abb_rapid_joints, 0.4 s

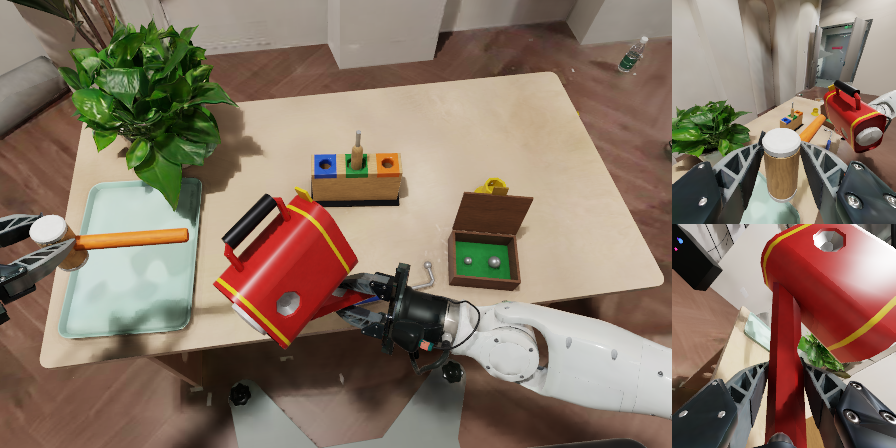R joints -60 -32 12 -110 -9 -19 -11, 333 32 155, 37 92 -10, 64 -18 75, 33. L joints 45 23 -22 -98 -87 -15 -61, 363 376 348, 59 -74 -32, -78 -63 0, 38. Camera 93 63 817, 48 -4 -88, -8 -100 0
T_ROB_R: MoveAbsJ [-60.4,-32.0,12.0,-110.4,-9.3,-18.6,-10.9], vmax, fine, tool0;
T_ROB_R: g_MoveTo 33.2;
T_ROB_L: MoveAbsJ [44.7,22.9,-21.7,-97.6,-87.3,-15.0,-60.8], vmax, fine, tool0;
T_ROB_L: g_MoveTo 37.8;

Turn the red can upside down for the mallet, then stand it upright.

T_ROB_R: MoveAbsJ [-67.3,-37.7,12.9,-104.1,3.8,-34.1,-9.7], vmax, fine, tool0;
T_ROB_R: g_MoveTo 0.0;
T_ROB_L: g_MoveTo 0.0;
